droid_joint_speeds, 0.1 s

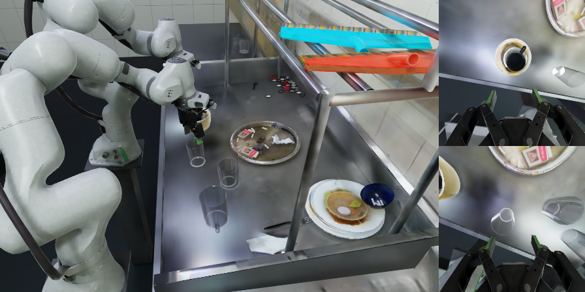R joints 121 37 -64 -118 40 133 7, 312 212 137, 13 3 -99, 47 -88 4, 87. L joints 56 -33 -19 -165 -21 135 40, 271 512 190, 10 -1 -99, 26 -96 4, 87. Camera 284 -774 850, 11 79 -61, 99 -13 1

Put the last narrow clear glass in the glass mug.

[-0.08, -0.11, 0.12, -0.01, -0.17, 0.07, 0.11, 0.01, 0.01, 0.00, 0.00, 0.00, 0.00, 0.00, 0.00, 0.00]
